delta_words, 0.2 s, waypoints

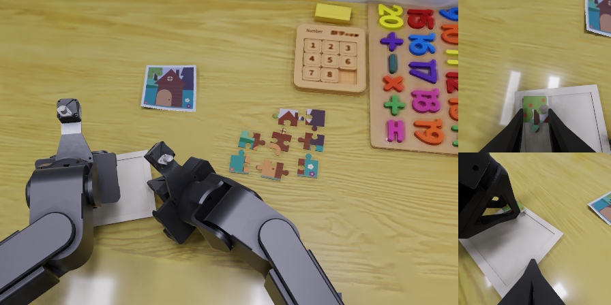R -107 741 357, -68 53 51, 60 0 80, 0. L -201 734 378, -6 81 58, 99 0 10, 28. Camera 760, 0 87 49, 100 0 0

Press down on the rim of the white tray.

R left 2 down 8 near 2 tipaway 0 L right 0 close 4
